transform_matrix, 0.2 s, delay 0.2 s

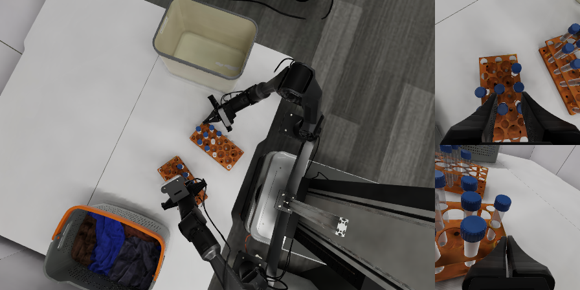R 384 -178 71, 62 67 -40, 78 -55 28, 0. L 366 86 168, 43 -32 -84, -61 -80 -1, 31. Camera 270 8 1033, 3 -12 -99, -92 -39 1
right matrix: 0.030 0.783 0.621 0.384 0.491 -0.553 0.674 -0.178 0.871 0.285 -0.401 0.071; gripper: 0.000
left matrix: 0.667 -0.606 0.433 0.366 -0.512 -0.796 -0.324 0.086 0.541 -0.005 -0.841 0.168; gripper: 0.031

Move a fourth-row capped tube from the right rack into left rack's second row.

right matrix: 0.058 0.791 0.609 0.380 0.502 -0.550 0.667 -0.180 0.863 0.267 -0.429 0.061
left matrix: 0.617 -0.679 0.398 0.351 -0.573 -0.734 -0.364 0.016 0.539 -0.004 -0.842 0.174; gripper: 0.030
